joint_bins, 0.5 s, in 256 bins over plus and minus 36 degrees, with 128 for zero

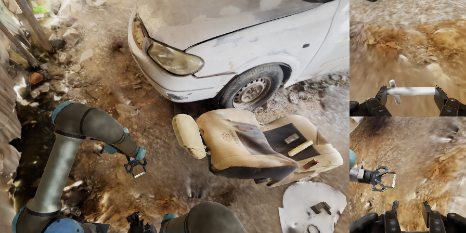R joints 170 -64 137 -182 -129 -51, 115 115 205, 65 12 -75, -60 -53 -61, 40. L joints 74 -32 106 -135 -120 -41, 418 209 -39, -56 -36 -75, -55 83 1, 75. Camera -51 -57 1171, 63 4 -78, 7 -100 0

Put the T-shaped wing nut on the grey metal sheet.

128 128 128 128 128 128 117 134 129 125 141 122 137 189
